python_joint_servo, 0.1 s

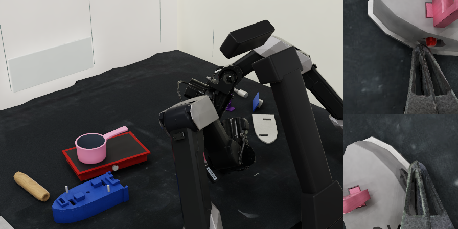R joints 37 115 -97 31 14 -28, 365 -14 27, -1 58 -82, 88 -39 -28, 0. L joints -63 110 -44 -41 51 -31, 281 0 19, 70 -21 -68, -5 -97 25, 0. Camera -491 881 843, 64 -60 -49, -68 -73 0
right.servo_j([0.647, 2.008, -1.687, 0.549, 0.243, -0.493])
right.gripper.move(0.000)
left.servo_j([-1.105, 1.920, -0.765, -0.716, 0.887, -0.542])
left.gripper.move(0.000)

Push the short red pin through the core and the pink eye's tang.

right.servo_j([0.647, 2.005, -1.692, 0.542, 0.240, -0.492])
left.servo_j([-1.115, 1.918, -0.761, -0.730, 0.873, -0.544])
